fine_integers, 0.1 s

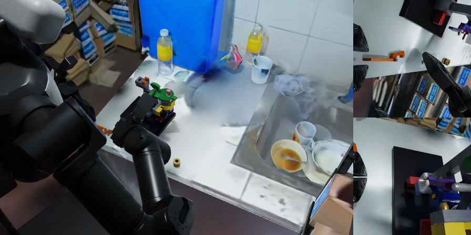R 321 -6 41, 38 50 -78, 32 -86 -40, 0. L 261 138 29, 8 -88 -47, -88 -29 37, 17. Camera -143 -708 1068, 46 46 -76, 71 -70 0
32077,-627,4065,-25585,-3051,-6306,0,26105,13809,2932,18669,-10661,7430,1735

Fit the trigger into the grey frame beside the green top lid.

32078,-645,4039,-25573,-3055,-6306,0,26071,11830,1830,18612,-10670,7416,1748
